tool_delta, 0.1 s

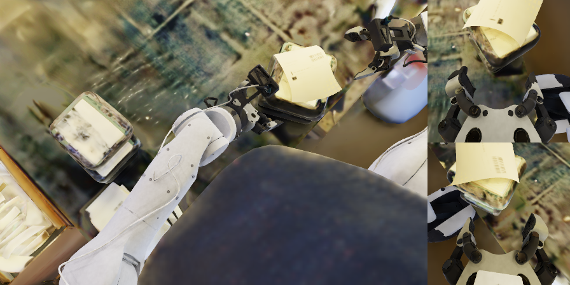R 348 826 422, -81 58 -10, -14 -2 99, 109. L 125 824 295, 62 60 50, 63 0 -78, 113. Camera 979, 0 97 23, 100 0 0

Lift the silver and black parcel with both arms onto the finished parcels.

R499500498500499500499 L499497499501500500499
